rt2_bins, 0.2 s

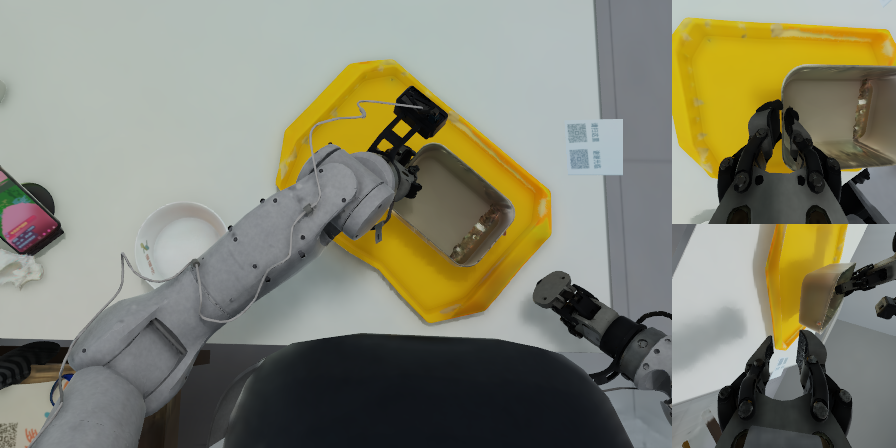R 272 -288 83, 54 62 -57, 37 43 82, 33. L 454 -82 85, 37 -40 -84, -64 -76 8, 2. Camera 185 20 1040, 19 0 -98, 3 -100 0

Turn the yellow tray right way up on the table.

0 128 128 128 128 128 128 184 127 125 119 128 128 128 255
